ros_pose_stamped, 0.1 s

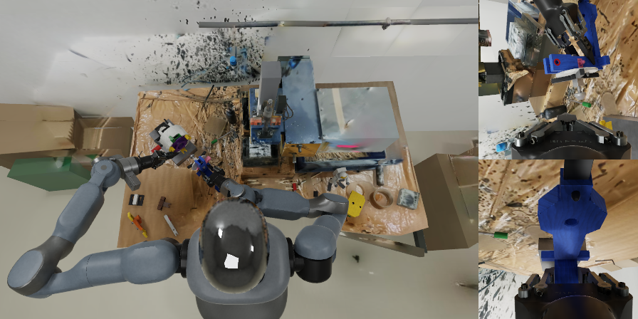R 389 157 124, 61 61 -51, -71 70 -1, 34. L 424 258 222, 47 -70 -53, -28 45 -85, 0. Camera -16 -15 1283, 36 1 -93, -1 -100 -1
right_pose: {position: {x: 0.3888, y: 0.1573, z: 0.1239}, orientation: {x: -0.339, y: 0.802, z: 0.185, w: 0.457}}
right_gripper: {position: 0.0339}
left_pose: {position: {x: 0.4243, y: 0.2577, z: 0.2217}, orientation: {x: -0.248, y: 0.839, z: -0.462, w: 0.146}}
left_gripper: {position: 0.0000}

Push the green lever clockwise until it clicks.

right_pose: {position: {x: 0.3951, y: 0.1670, z: 0.1208}, orientation: {x: -0.331, y: 0.805, z: 0.180, w: 0.458}}
right_gripper: {position: 0.0179}
left_pose: {position: {x: 0.4272, y: 0.2641, z: 0.2236}, orientation: {x: -0.260, y: 0.843, z: -0.446, w: 0.150}}
